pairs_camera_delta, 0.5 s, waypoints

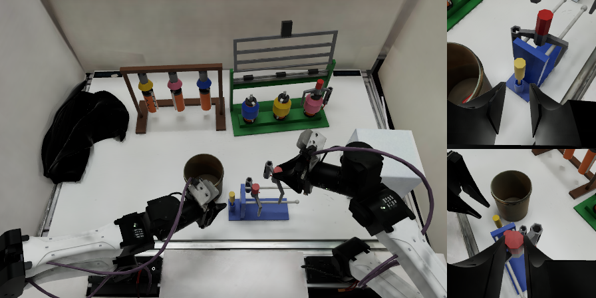R 134 53 771, -86 -25 44, 45 -77 46, 20. L -12 138 861, 78 -37 50, 60 68 -43, 32. Camera 954, -2 -52 -85

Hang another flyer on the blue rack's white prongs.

R: position x=+2 y=+24 z=+45 rotation rx=-0.3 ry=+0.1 rz=+0.0 grip=-13 | L: rotation rx=+0.0 ry=-0.1 rz=+0.0 grip=+1
